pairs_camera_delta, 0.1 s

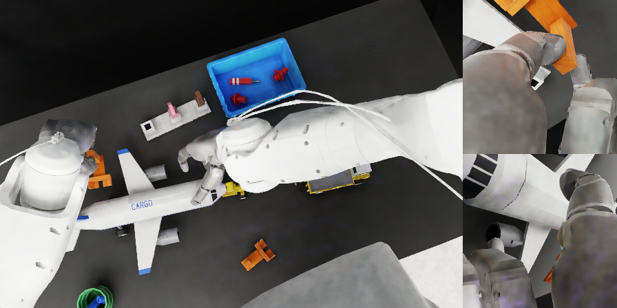R -71 60 879, -22 69 69, 28 72 -63, 72, tips -53 -58 199, -49 -142 198, -19 -80 96, 0 -82 92, 20 -87 81. L -283 2 885, -11 35 93, -27 -91 31, 10, tips -38 91 190, -38 109 193, -17 78 100, 1 80 93, 21 83 84. Camera 998, 0 -20 -98

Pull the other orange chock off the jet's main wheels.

R: position x=+0 y=+3 z=-8 rotation rx=+1.6 ry=-5.3 rz=-6.0 grip=+3 thumb thumb_x=+0 thumb_y=+0 thumb_z=+0 index index_x=+0 index_y=+1 index_z=+0 little little_x=+0 little_y=+0 little_z=+0 | L: position x=+0 y=+0 z=+0 rotation rx=+0.0 ry=+0.0 rz=-0.1 grip=-10 thumb thumb_x=+0 thumb_y=-1 thumb_z=+0 index index_x=+0 index_y=+1 index_z=+0 middle middle_x=+0 middle_y=+0 middle_z=+0
